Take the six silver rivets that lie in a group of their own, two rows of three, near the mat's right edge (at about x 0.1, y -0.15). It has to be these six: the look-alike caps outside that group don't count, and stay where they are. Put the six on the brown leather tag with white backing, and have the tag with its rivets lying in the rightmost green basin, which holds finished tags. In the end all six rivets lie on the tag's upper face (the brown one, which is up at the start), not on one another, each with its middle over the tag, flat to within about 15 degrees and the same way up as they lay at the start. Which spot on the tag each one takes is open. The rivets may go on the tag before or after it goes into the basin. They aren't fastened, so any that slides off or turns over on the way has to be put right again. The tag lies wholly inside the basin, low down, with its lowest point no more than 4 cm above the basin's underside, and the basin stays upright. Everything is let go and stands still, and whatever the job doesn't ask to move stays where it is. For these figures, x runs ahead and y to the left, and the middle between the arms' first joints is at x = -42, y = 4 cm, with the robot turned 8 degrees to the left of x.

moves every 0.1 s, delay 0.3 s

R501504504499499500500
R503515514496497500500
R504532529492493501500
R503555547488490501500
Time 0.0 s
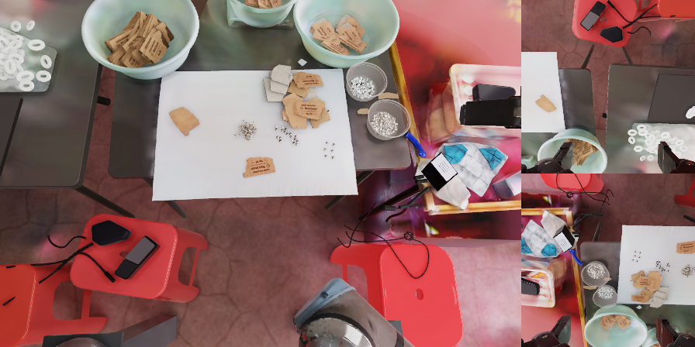C571 R577588304500588548400502496088 L392591298496589545400499494087

R496581563483485500500
R485607575479482499500
R484590560483485498500
R471608562481483497500
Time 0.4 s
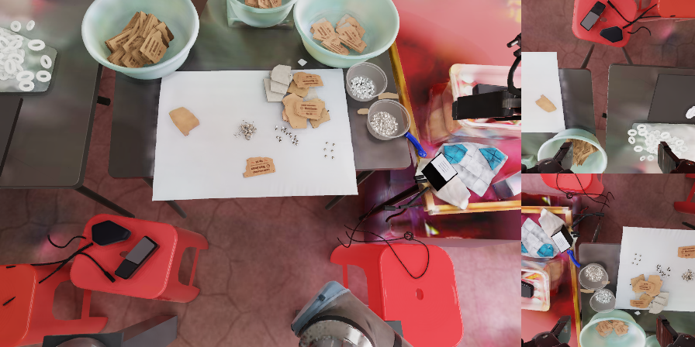C571 R578597312496591541401501490088 L392591298496589545400499494087

R457622559480481495500
R462601545484485496500
R450615541483483494500
R442621533484482493500
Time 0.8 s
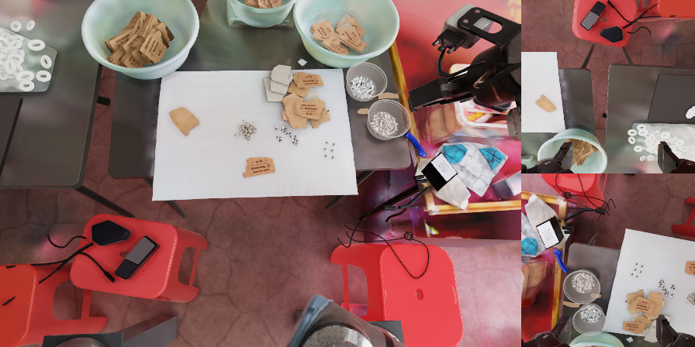C571 R574621328493596525403499476088 L392591298496589545400499494087

R453597523487486494500
R449599517488486493500
R453590510489487494500
R460575505491489494500
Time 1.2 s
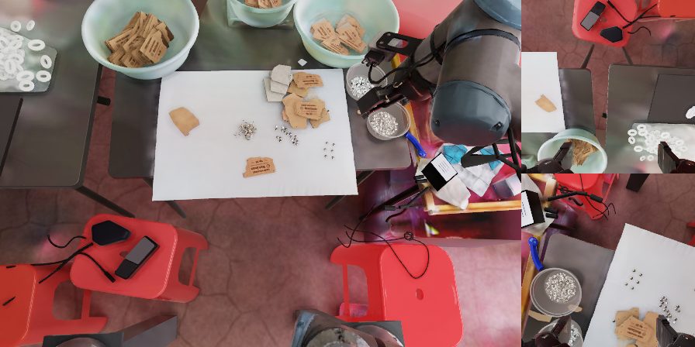C571 R561651339495599509408499461088 L392591298496589545400499494087

R471554502494492496500
R482533500496495497500
R491518500498498499500
R496509500
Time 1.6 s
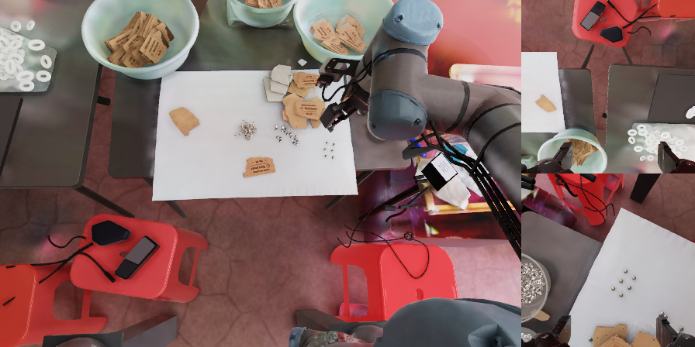C571 R552668341499600502412500453088 L392591298496589545400499494087

R498505500
R499503500
hold
hold
